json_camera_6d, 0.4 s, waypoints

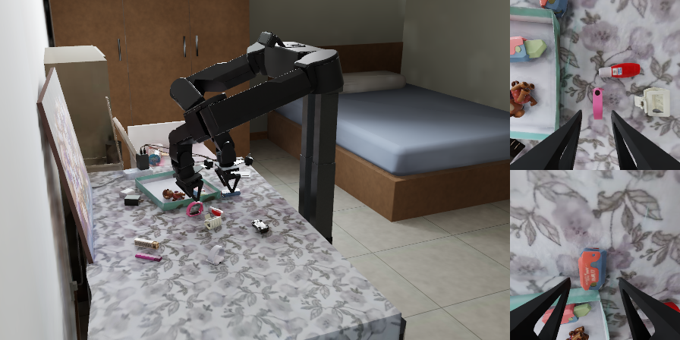R -101 64 2048, 7 93 36, 39 31 -87, 72. L -216 93 1877, 20 85 48, 58 29 -76, 43. Base. Camera 803, 0 -94 -34
{"right": {"position": [-0.101, 0.064, 2.048], "rotation": [0.919, -0.200, 0.339, 0.388, 0.310, -0.868], "gripper": 0.072}, "left": {"position": [-0.216, 0.093, 1.877], "rotation": [0.787, -0.434, 0.439, 0.583, 0.287, -0.760], "gripper": 0.043}, "base": [0.000, 0.000, 0.000]}

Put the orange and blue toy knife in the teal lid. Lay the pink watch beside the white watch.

{"right": {"position": [-0.098, 0.088, 2.062], "rotation": [0.919, -0.206, 0.336, 0.388, 0.322, -0.864], "gripper": 0.072}, "left": {"position": [-0.212, 0.111, 1.886], "rotation": [0.783, -0.436, 0.443, 0.587, 0.282, -0.759], "gripper": 0.044}, "base": [0.000, 0.000, 0.000]}
